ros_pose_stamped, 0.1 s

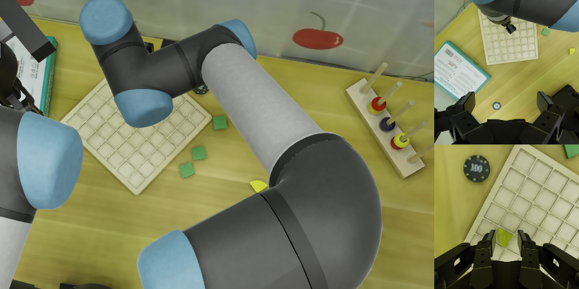R 460 202 37, -1 -8 -100, -99 11 0, 31. L 325 314 331, 0 -2 -100, -67 -74 1, 85. Camera 138 15 1012, 23 3 -97, 13 -99 0
right_pose: {position: {x: 0.4596, y: 0.2019, z: 0.0373}, orientation: {x: 0.668, y: -0.743, z: 0.026, w: 0.033}}
right_gripper: {position: 0.0314}
left_pose: {position: {x: 0.3249, y: 0.3138, z: 0.3310}, orientation: {x: 0.933, y: -0.360, z: 0.003, w: 0.008}}
left_gripper: {position: 0.0849}

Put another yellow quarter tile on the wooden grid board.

right_pose: {position: {x: 0.4353, y: 0.1602, z: 0.0556}, orientation: {x: 0.605, y: -0.796, z: 0.021, w: 0.029}}
left_pose: {position: {x: 0.3250, y: 0.3140, z: 0.3310}, orientation: {x: 0.933, y: -0.360, z: 0.003, w: 0.007}}
